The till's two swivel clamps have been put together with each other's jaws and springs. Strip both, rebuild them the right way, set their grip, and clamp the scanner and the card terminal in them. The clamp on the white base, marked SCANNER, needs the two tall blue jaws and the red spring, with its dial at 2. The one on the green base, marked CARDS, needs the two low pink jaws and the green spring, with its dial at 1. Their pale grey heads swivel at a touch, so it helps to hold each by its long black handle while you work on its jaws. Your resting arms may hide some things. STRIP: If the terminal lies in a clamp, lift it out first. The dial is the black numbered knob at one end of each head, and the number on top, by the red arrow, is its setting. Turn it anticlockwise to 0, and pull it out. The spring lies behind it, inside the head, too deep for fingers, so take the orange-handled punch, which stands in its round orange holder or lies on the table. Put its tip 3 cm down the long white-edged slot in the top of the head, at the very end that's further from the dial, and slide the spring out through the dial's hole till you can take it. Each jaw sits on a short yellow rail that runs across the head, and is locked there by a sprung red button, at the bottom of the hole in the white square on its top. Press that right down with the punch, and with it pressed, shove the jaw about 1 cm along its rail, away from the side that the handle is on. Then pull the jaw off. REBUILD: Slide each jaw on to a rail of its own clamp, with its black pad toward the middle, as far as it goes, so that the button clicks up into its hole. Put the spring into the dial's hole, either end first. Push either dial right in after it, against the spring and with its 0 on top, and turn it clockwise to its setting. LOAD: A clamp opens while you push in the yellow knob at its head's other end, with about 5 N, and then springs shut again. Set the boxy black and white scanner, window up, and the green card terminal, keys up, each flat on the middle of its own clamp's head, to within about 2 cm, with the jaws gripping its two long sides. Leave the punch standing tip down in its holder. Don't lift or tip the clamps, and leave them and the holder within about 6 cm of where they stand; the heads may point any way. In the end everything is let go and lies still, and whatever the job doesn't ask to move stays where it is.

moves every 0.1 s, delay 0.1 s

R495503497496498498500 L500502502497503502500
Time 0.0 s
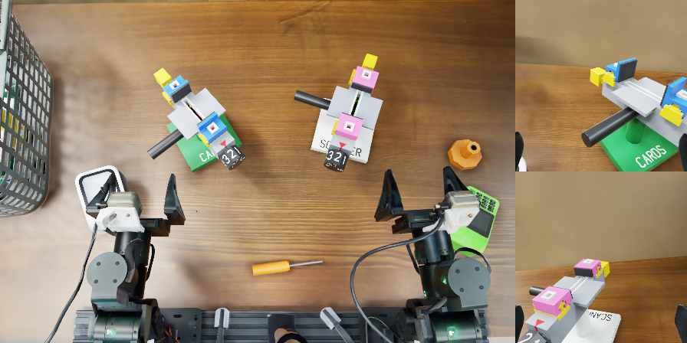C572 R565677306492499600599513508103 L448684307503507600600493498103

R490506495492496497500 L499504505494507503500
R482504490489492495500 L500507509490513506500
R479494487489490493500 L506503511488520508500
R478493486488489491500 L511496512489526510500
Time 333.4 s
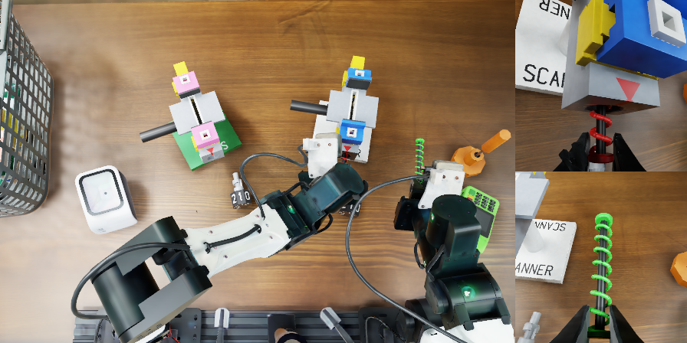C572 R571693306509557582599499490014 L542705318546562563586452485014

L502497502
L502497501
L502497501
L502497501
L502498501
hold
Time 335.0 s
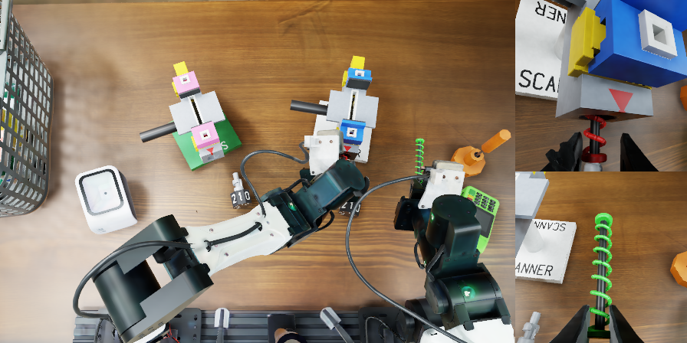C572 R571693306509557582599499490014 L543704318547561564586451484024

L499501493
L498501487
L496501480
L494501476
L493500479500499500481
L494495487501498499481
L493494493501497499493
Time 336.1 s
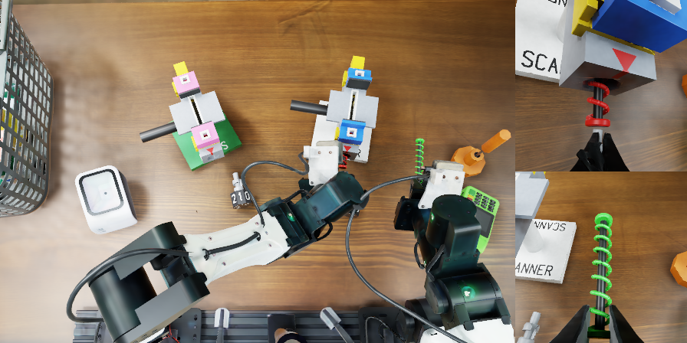C572 R571693306509557582599499490014 L542705313547562563586451484001

L499499507501499500505
L500501511
L502501514
L503501518
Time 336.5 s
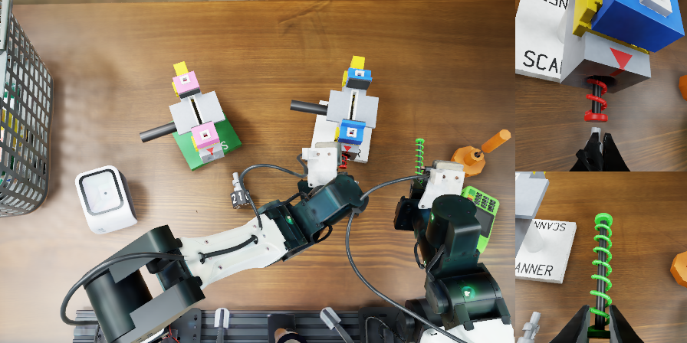C572 R571693306509557582599499490014 L542704313546562564586451485002

L505500520
L506502520
L507503519
L506505514
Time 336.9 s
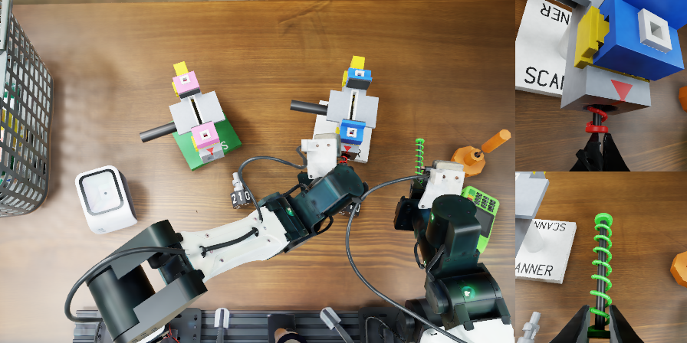C572 R571693306509557582599499490014 L542702318546560565586451485002

L505505510
L502503495499503501500
L500500484
L489487477500508504540
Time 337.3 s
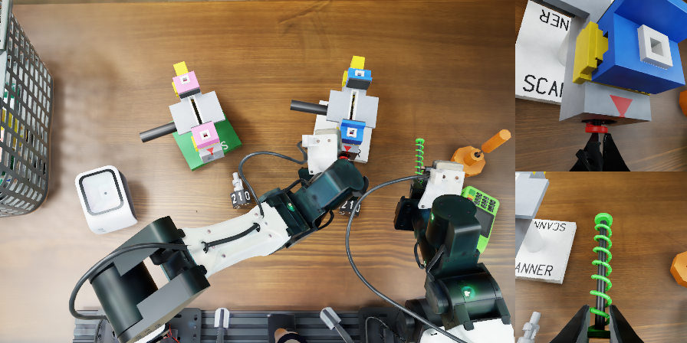C572 R571693306509557582599499490014 L542703318546560565586451485002

L477474473502514507540
L470467482504517506540
L469471488505518506521
L465483493504518508510
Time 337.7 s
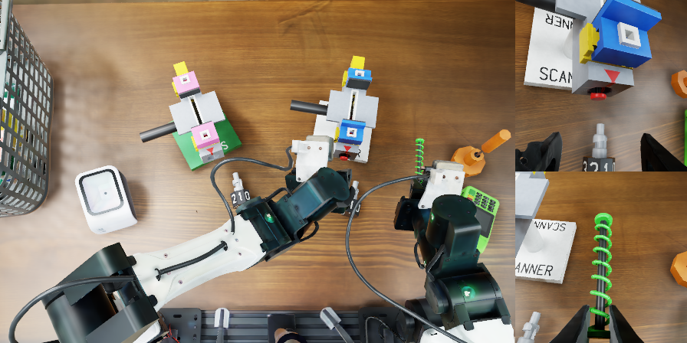C572 R571693306509557582599499490014 L531691311550560562586457473061

L474495494502515508500
L474495495502515507500
L470496495501515507500
L462493496501515507500
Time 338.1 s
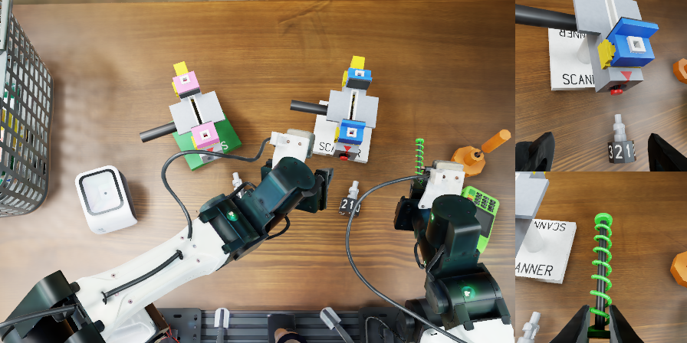C572 R571693306509557582599499490014 L522688311552563559586463464061

L475493496502513504500
L476495496502514504500
L470500496501515505500
L462499498501515506500
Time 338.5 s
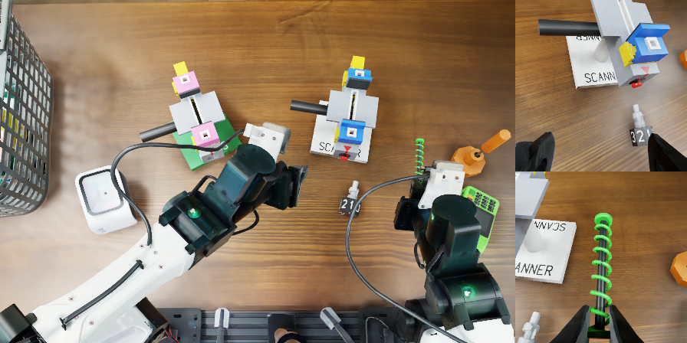C572 R571693306509557582599499490014 L508684312553564556584468456061

L475497497501514503500
L477497496502516503500
L473499497501516503500
L466496500502516503500
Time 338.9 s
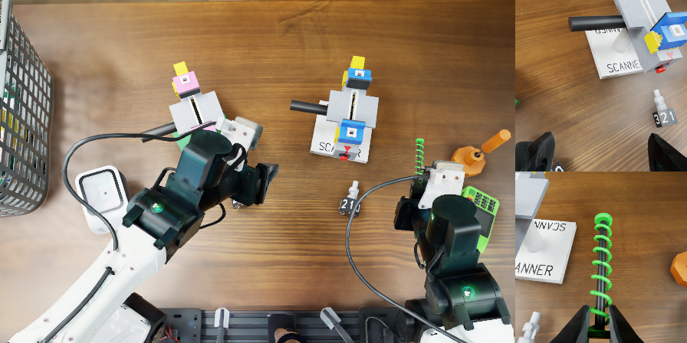C572 R571693306509557582599499490014 L495684313553567551582473450061

L479493499503515501500
L480489502505517501500
L476486504506517500500
L469484509507517501500
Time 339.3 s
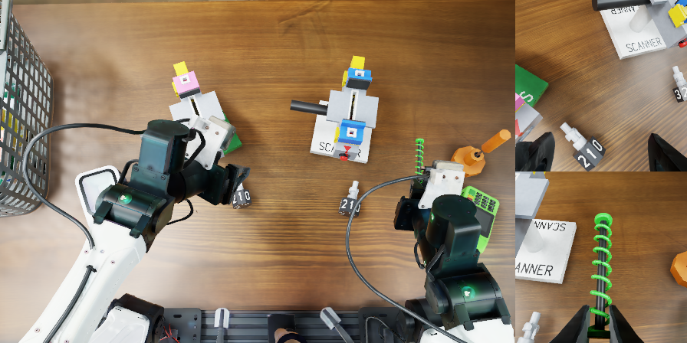C572 R571693306509557582599499490014 L485685313554570547580475445061

L480486508507516500500
L481489509507517500500
L475492509507517500500
L468492513507517500500
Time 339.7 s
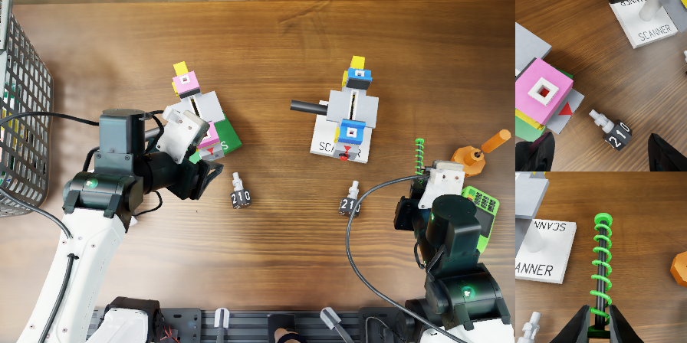C572 R571693306509557582599499490014 L474684315555571543575479438061

L478491512508515500500
L479492514510516500500
L474494514509517500500
L466498518508517501500
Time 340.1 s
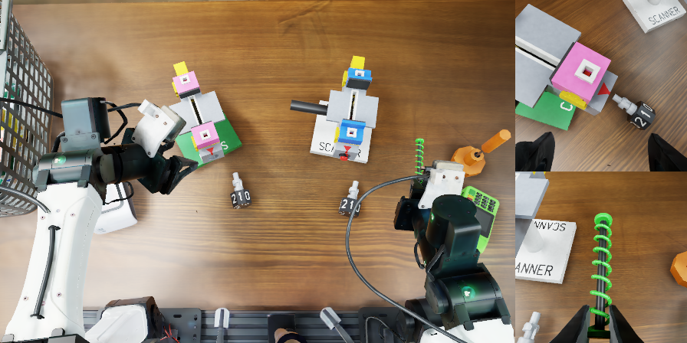C572 R571693306509557582599499490014 L463685317557573538569482430061

L475497516509515500500
L476499518511516500500
L473501519510516501500
L467506522510517501500
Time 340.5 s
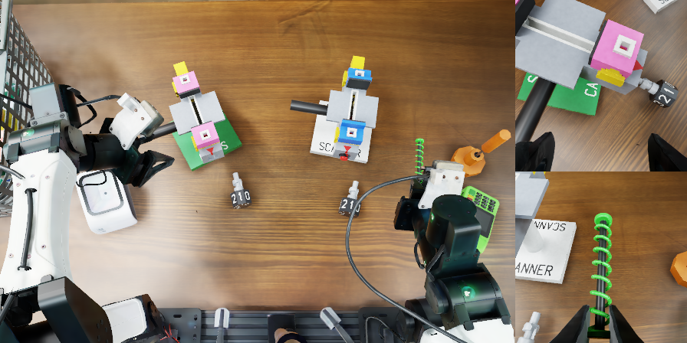C572 R571693306509557582599499490014 L453687321558574533561487422061

L475504518509514501500
L481506518510515501500
L485507517509514501500
L485510517508513501500
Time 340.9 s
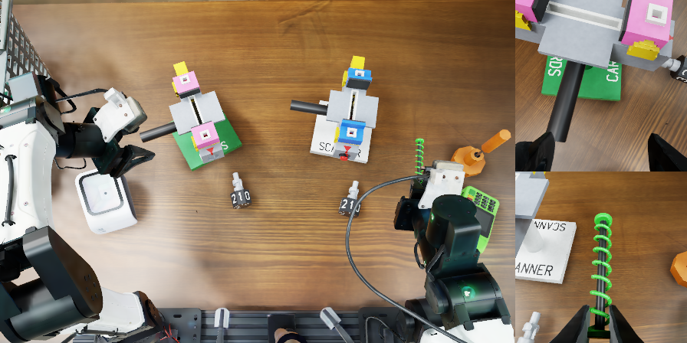C572 R571693306509557582599499490014 L445690326559575529550494414061

L487511514506511500500
L488508513505509500500
L490505511504506500500
L492505509504505500500
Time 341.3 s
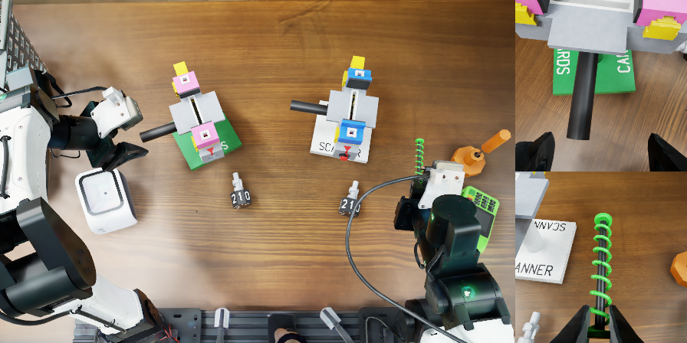C572 R571693306509557582599499490014 L442694329560576525541498409061

L494506509503504499500
L494508509502504499500
L494509510502505499500
L494508510503505499500
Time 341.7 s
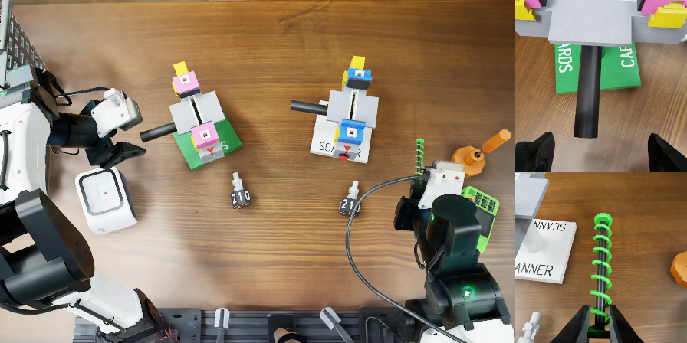C572 R571693306509557582599499490014 L441696330560577524537500407061

L496506509503504499500
L497503507502502498500
L497501507
L498501507
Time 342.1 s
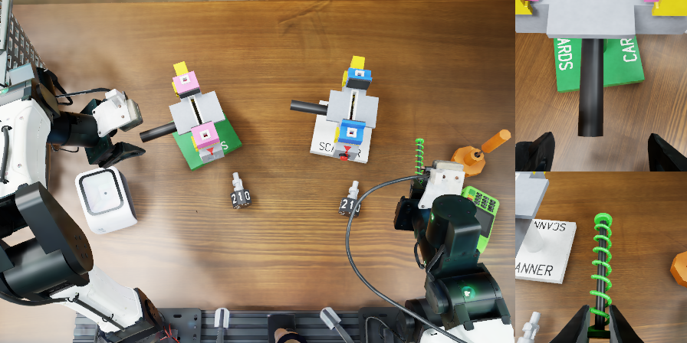C572 R571693306509557582599499490014 L441697330559577523535501406061

L498501507
L498501507
L498501505
L499499503
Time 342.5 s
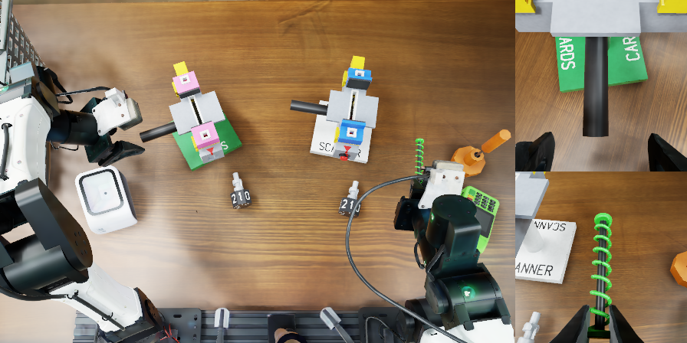C572 R571693306509557582599499490014 L440698331560577523534501406061

L500497502
L501497502
L501498501
hold
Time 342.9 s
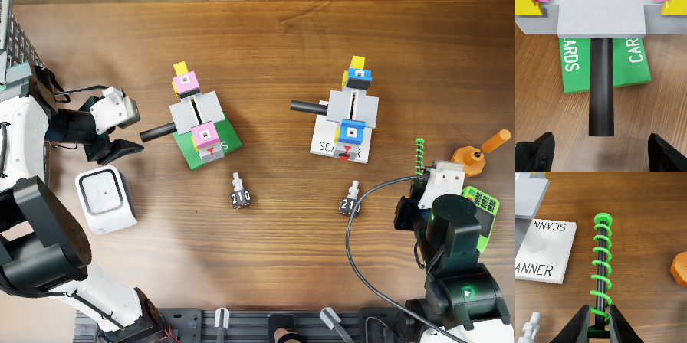C572 R571693306509557582599499490014 L440697332561576524534502406061

hold
hold
L505508501
L509513502
L510514501
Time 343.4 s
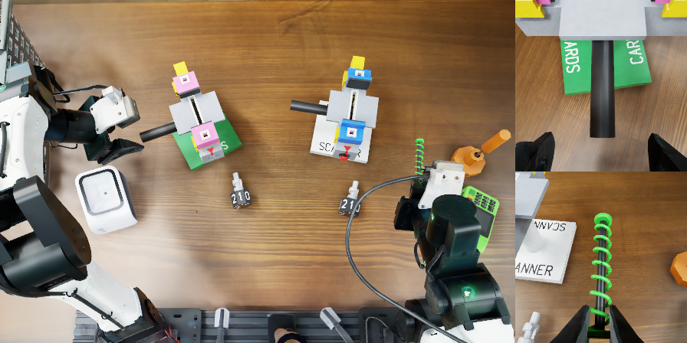C572 R571693306509557582599499490014 L439698334560575526535505406061

L513517496496499498500
L516517497496500498500
L516517496495500498500
L515514495495500498500
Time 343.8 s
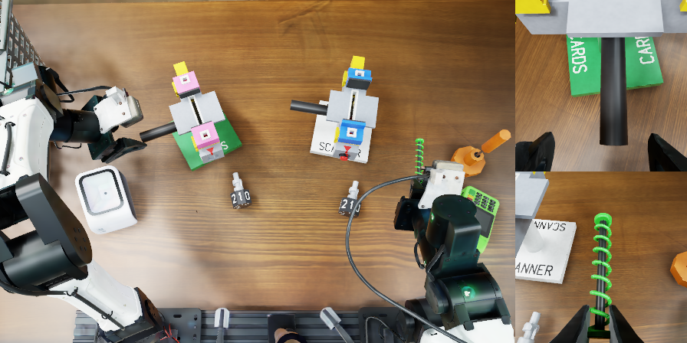C572 R571693306509557582599499490014 L441701335560575527535505406061

L514514495496500498500
L514514496496500499500
L515514496496500499500
L514514495496500499500
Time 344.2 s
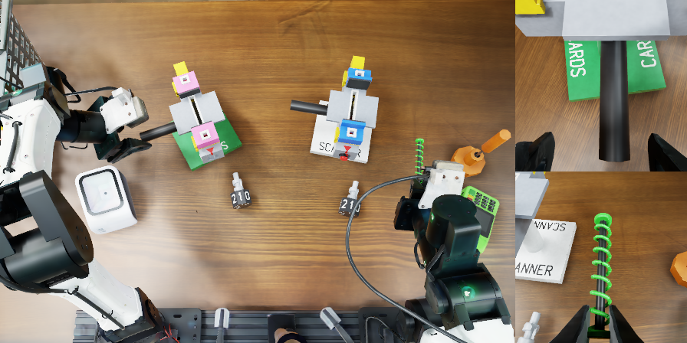C572 R571693306509557582599499490014 L443703335560575527535505407061

L512513494496500499500
L510511493496500499500
L509509494496500499500
L509508494496500499500
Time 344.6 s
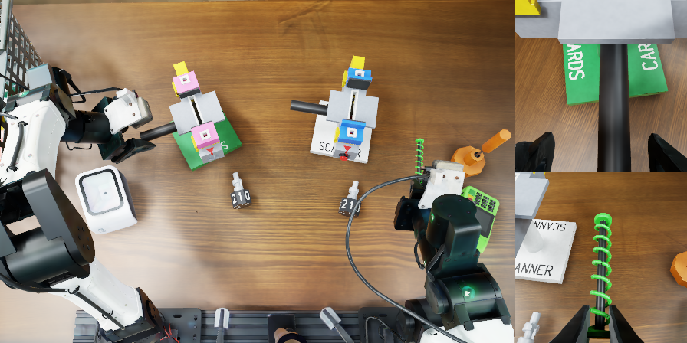C572 R571693306509557582599499490014 L444704335561575527536504407061

L509508494496500499500
L509508494496501499500
L507507495497501499500
L503504497
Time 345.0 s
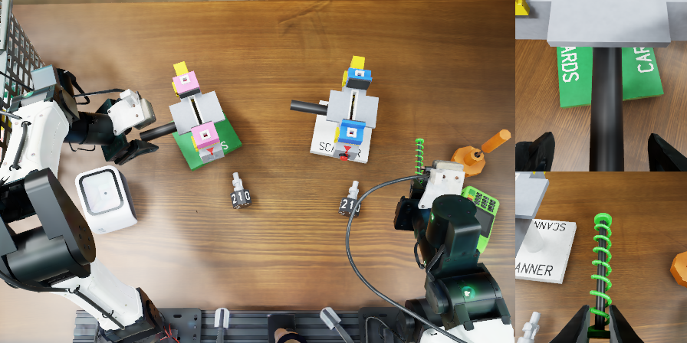C572 R571693306509557582599499490014 L446705334561575524535502406061

L501502498
hold
hold
R497500501503497502490 L500501499500500500460
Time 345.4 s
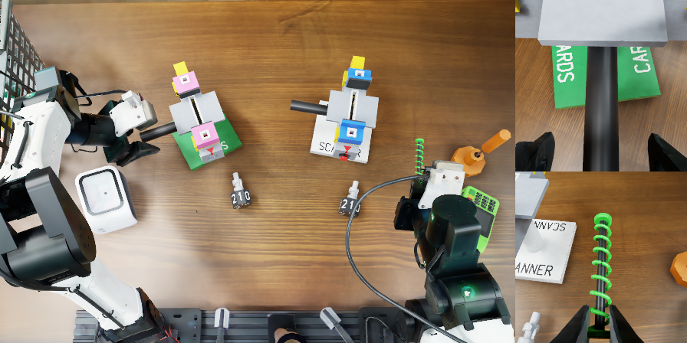C572 R571693306509557582599499489014 L446706334562575524535501406052

R494499501506493503490 L500501499500500500460
R486500501511487505490 L500500500500500500473
R477507500511481505490 L500499501500500501492
R463509500511477505490 L500499501501500501494
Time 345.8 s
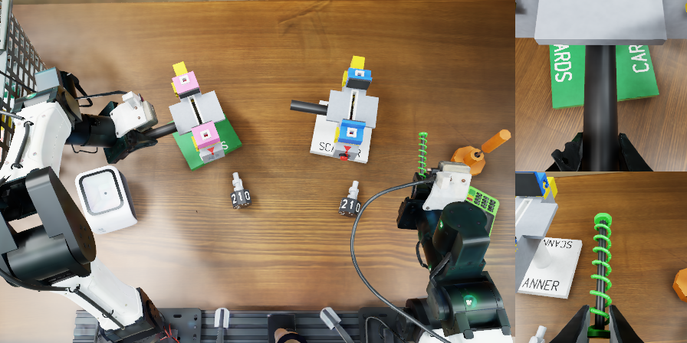C572 R569689307502545589600504496014 L446706334562575523535500406020

R453508500511475504490 L500499501501500500494
R448508499509477502490 L500499501500500500494
R448509498506479500490 L500499501500500501504
R452510499504483498490
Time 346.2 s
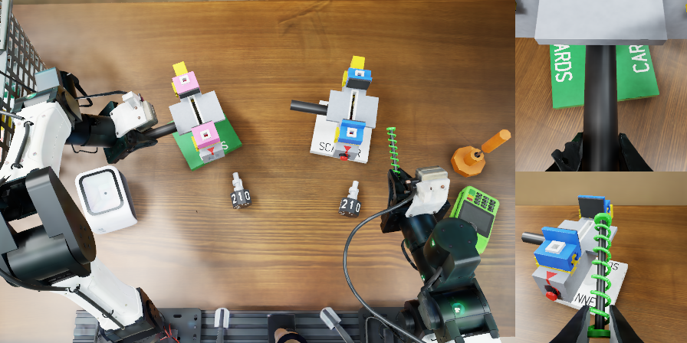C572 R553686308477529593597506523014 L446706334562575523535500406020

R457514500501487496490 L501499499500497500500
R460516500499489495490 L502499497500495500500
R462516501499490494490 L503499494500492500500
R473514501499493494490 L502499495500493500500
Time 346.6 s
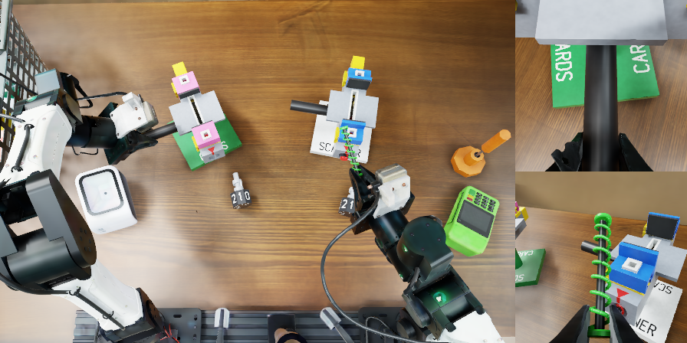C572 R537686309461525589592503539014 L446706333561575526539501408020

R472513501498492493490 L504500493499491500500
R467508501498490493490 L505500491499489500500
R459504502499487493490 L506500489499486500500
R468498503500490495490 L505500492498489500500
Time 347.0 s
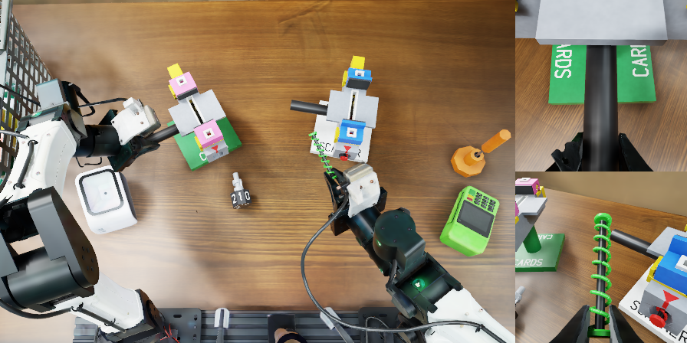C572 R525692309454533582587498550014 L448706330557574534550501413020

R468502502498489495490 L506500491498487500500
R463506502496486494490 L508500489498484500500
R464507501495486494490 L508500489498484500500
R466512499493483494490 L509500489497483500500
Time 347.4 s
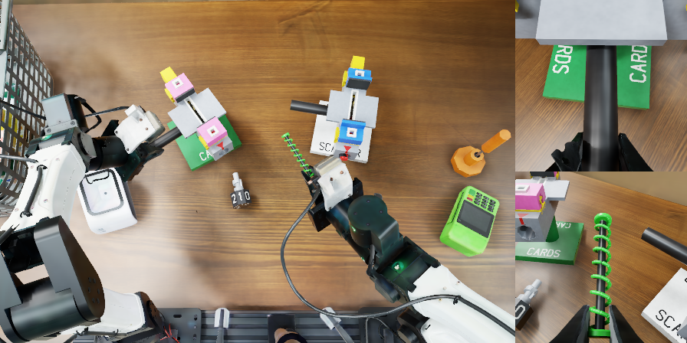C572 R517695311449542575581495559014 L450706327552574543562501422020

R469515497492482494490 L510500489498483500500
R474517496492484495490 L509500490498485500500
R479517496492485496490 L507500493497488500500
R483515497493487497490 L505500495498490500500
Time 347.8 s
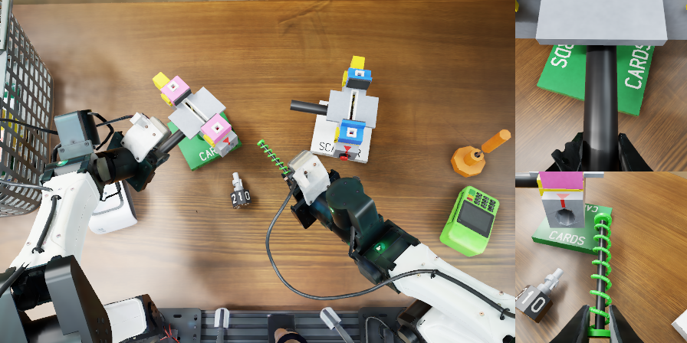C572 R510700311442551564573496569014 L452706325545575549572501431020

R486514498493488497490 L504500495499492500500
R489511498494489498490 L504500496499493500500
R489506500496492499490 L502500498499496500500
R489503501498494500490 L501500499499497500500
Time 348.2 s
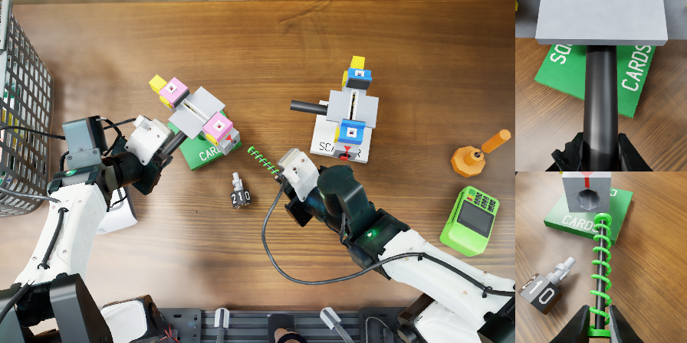C572 R507704311439557556566498575014 L453706324542575551576501435020

R489502502499495500490
R489502503499496500490
R489501503499496501490
R491501502499497501490
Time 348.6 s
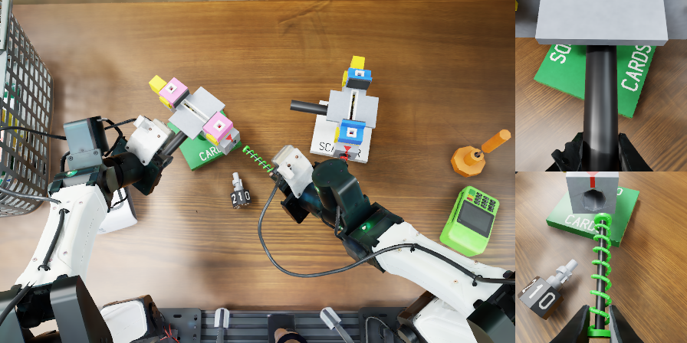C572 R506705313439558554566498576014 L453706324542575551577501436020

R493500501499497501490
R494499500500497501490
R494498500500497501490
R495499499
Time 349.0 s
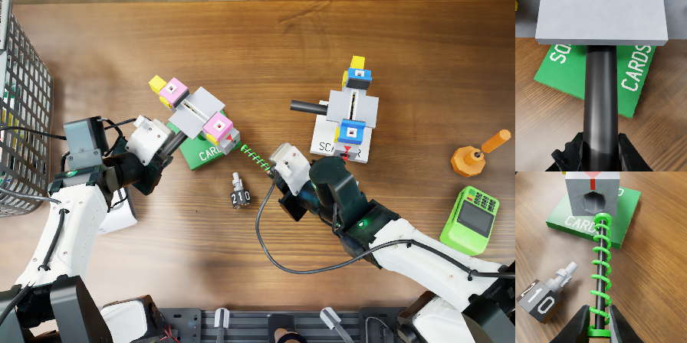C572 R505705313439558554565498576014 L453706324542575551577501436020

R495499499
R496500499
R497500499
hold
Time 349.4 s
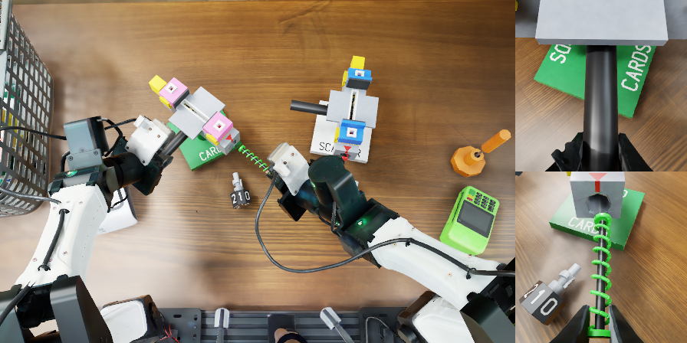C572 R504705313438558552564499577014 L453706324542575551577501436020

hold
hold
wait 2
R498500502
R496500503
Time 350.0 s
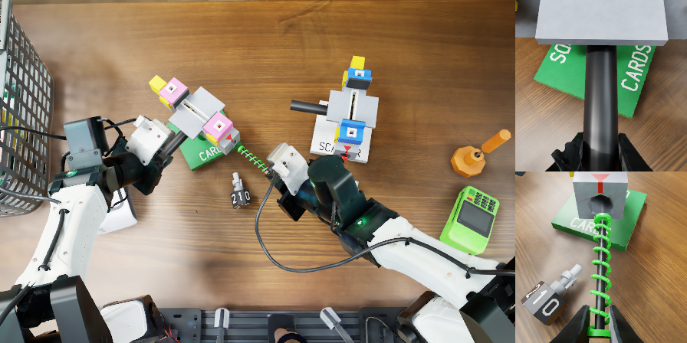C572 R504705313437558552563499577014 L453706324542575551577501436020

R494500504
R493500504
R493500504
R493501503
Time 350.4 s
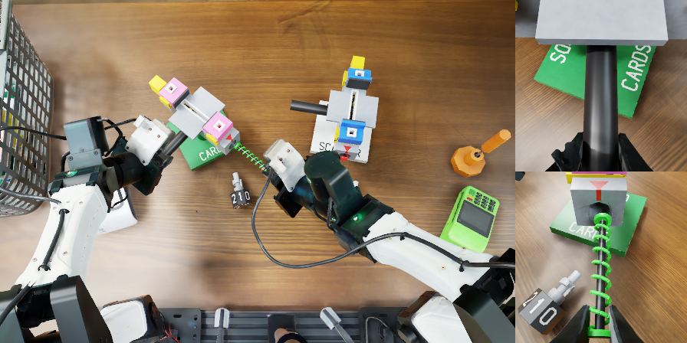C572 R502705315437558552563499578014 L453706324542575551577501436020

R493501503
R492501503
R495500503
R498500501
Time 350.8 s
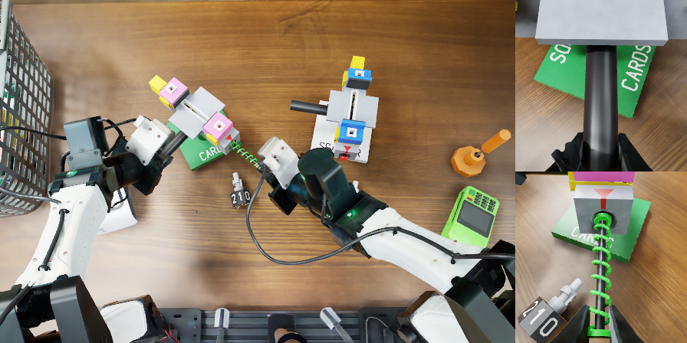C572 R499705316436558551562499578014 L453706324542575551577501436020

hold
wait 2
R498501502
R496501504500502501490
R494501506
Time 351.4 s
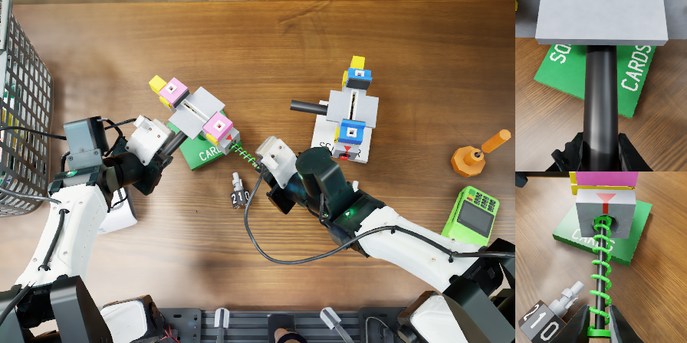C572 R499705316436557551562499578014 L453706324542575551577501436020

R494502506
R493501507
R491500508
R489499511
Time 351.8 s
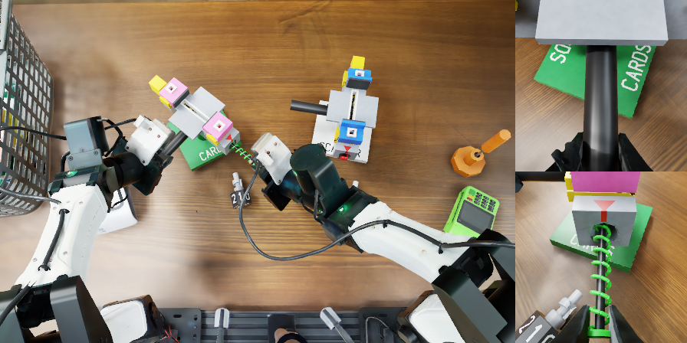C572 R496705318436557552563499578014 L453706324542575551577501436020

R487500512
R491500509
R492500508
R492500508
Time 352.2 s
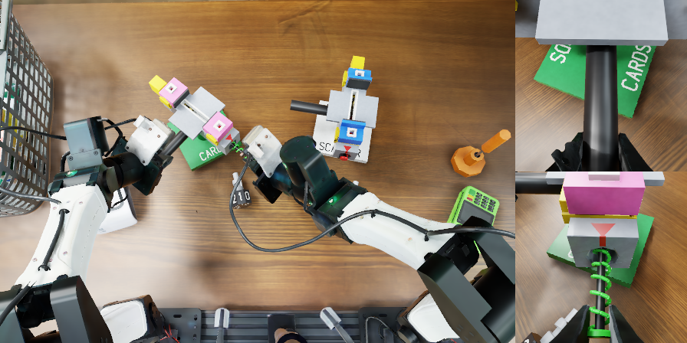C572 R493706322436557552563499578014 L453706324542575551577501436020

R491500508
R494502505
R495501504
R495500505
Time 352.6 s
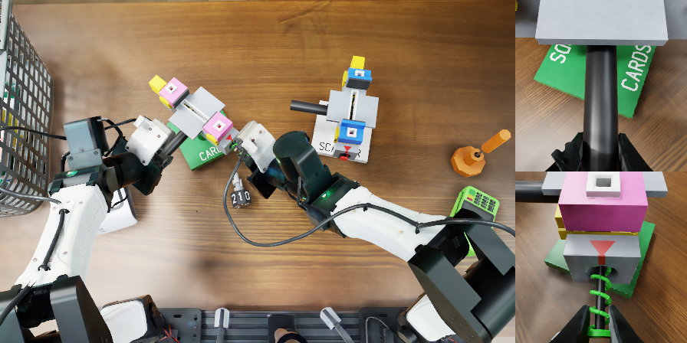C572 R490705324436556552563499578014 L453706324542575551577501436020

R495502505
R494502505
R495501504
R498502503
